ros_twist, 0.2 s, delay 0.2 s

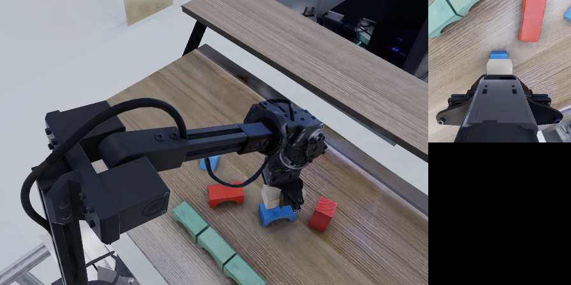R 320 -49 83, 0 0 -100, 54 84 0, 30. Camera 38 -180 589, 43 43 -79, 71 -70 0

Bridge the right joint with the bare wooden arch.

twist: {linear: {x: -0.076, y: 0.002, z: -0.009}, angular: {x: 0.00, y: -0.02, z: -0.67}}
gripper: {position: 0.000}
